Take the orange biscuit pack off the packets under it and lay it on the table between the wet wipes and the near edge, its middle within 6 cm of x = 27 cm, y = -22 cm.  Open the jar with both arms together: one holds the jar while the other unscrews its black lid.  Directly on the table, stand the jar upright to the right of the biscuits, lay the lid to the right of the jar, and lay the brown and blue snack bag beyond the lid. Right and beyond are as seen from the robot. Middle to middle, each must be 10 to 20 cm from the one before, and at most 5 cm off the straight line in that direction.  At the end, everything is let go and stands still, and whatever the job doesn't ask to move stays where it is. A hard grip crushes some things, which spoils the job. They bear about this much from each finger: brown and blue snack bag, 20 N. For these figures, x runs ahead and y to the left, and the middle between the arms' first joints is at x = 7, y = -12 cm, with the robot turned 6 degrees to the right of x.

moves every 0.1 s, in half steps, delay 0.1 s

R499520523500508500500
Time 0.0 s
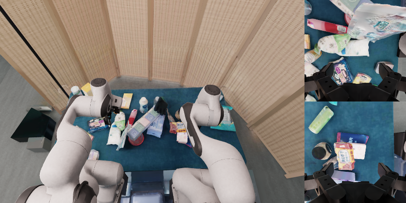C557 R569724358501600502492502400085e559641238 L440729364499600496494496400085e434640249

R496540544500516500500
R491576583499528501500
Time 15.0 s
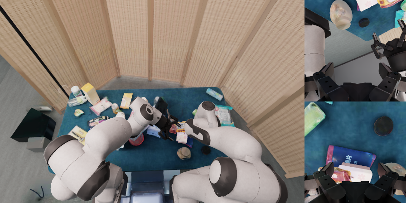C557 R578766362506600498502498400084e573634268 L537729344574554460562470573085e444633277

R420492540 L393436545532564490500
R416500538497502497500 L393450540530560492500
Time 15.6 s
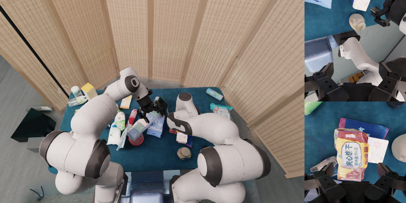C557 R552766373510599496501496400084e565633282 L503715356545568442585448506085e441633286

R433530518 L384484529530550497500
R450534510 L384484529531552499500
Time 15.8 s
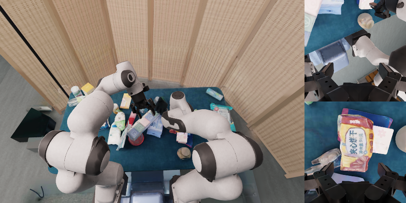C557 R545768374511599496500496400084e562634287 L492713360535574443583447484085e440633286

R464530508 L384482529531552499500
R487514506 L407486522523540498500
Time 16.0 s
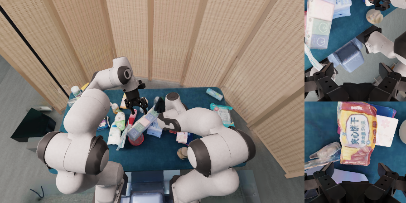C557 R541772375511599496500496400084e559634290 L480711363525580446577450461085e440633285

R494504503 L430490515516528499500
L467498508507514502500
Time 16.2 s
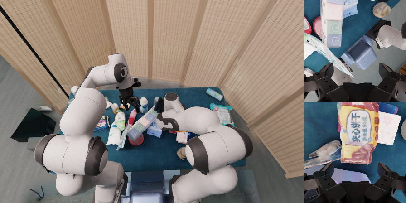C557 R540772376511599496500496400084e558635291 L473710365520583448572451450085e439633284

L489500502
hold
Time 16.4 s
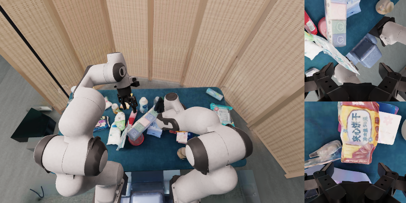C557 R540772376511599496500496400084e558635291 L471710365519584449572453449085e439633284

hold
hold
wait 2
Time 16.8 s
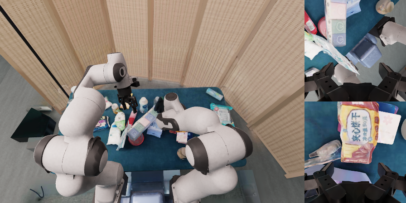C557 R540772375511599496500496400084e558635291 L471710365519584449572453449085e439633284

hold
R500512500
R500524500500500497500
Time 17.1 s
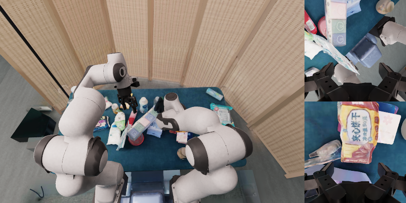C557 R540772375511599496500496400084e558635292 L471710365519584449572453449085e439633284

R503546500502498496500
R506556500503498494500
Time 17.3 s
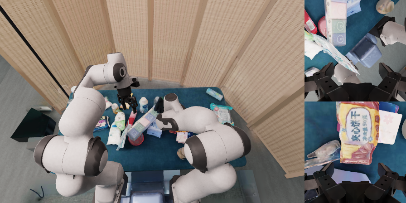C557 R540776375512599496500496400084e556636295 L471710365519584449572453449085e439633284

R507554499
R507544502
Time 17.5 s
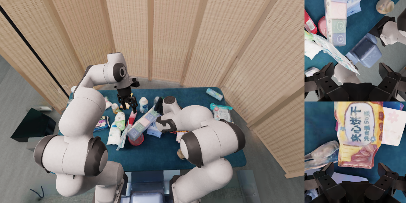C557 R541783375514599496500496400084e554637299 L471710365519584449572453449085e439633284

R506528503
R504518502
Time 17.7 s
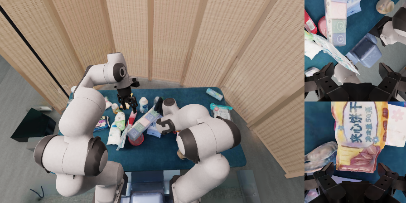C557 R541786375514599497500497400084e552638301 L471710365519584449572453449085e439633284

R503510500500500500465
R503506500500500500465
